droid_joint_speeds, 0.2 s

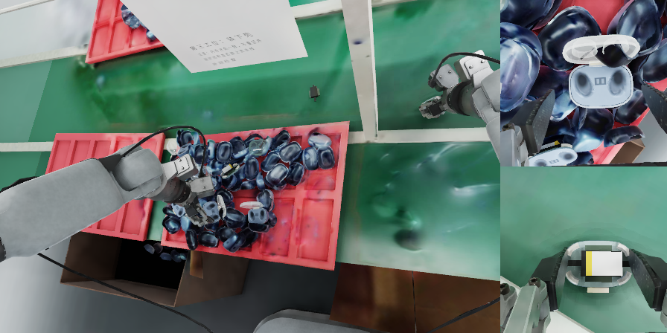R joints 42 56 -119 55 108 -24 -26, 708 -309 23, 39 23 -89, 50 -86 0, 54. L joints 101 77 -36 -106 -103 26 34, 401 237 91, -10 3 -100, -87 -49 7, 74. Camera 304 -200 861, 25 38 -89, 11 -93 -36

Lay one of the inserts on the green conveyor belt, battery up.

[-0.03, 0.00, 0.00, 0.00, 0.00, 0.02, 0.01, 0.55, 0.12, -0.01, -0.01, -0.02, -0.04, -0.04, -0.14, 0.26]
